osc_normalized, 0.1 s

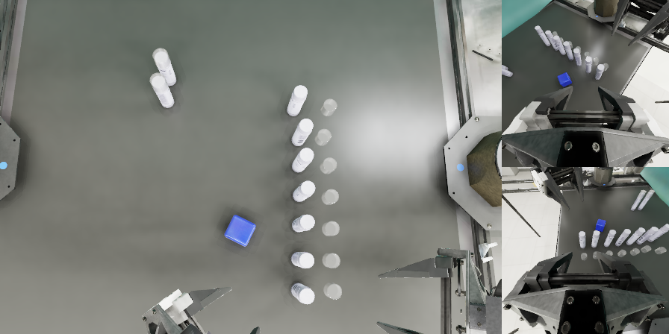R -204 -213 134, 8 85 -51, 100 -9 0, 55. L -222 -5 140, 47 -59 -65, -79 -61 -3, 56. Camera -137 -3 677, 21 -3 -98, 1 -100 4

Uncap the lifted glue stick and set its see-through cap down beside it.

[0.000, 0.000, 0.000, 0.000, 0.000, 0.000, -1.00, 0.000, 0.000, 0.000, 0.000, 0.000, 0.000, -1.00]
